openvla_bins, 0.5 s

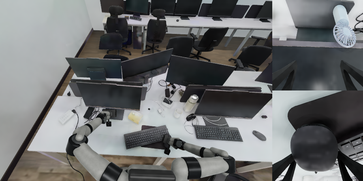R 288 459 1119, -1 32 95, -93 -35 11, 72. L -231 192 1113, -2 -5 100, -100 -1 -2, 76. Camera 1176, 3 -64 -77

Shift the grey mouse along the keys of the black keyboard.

129 127 129 130 129 127 159 128 128 128 128 128 128 217
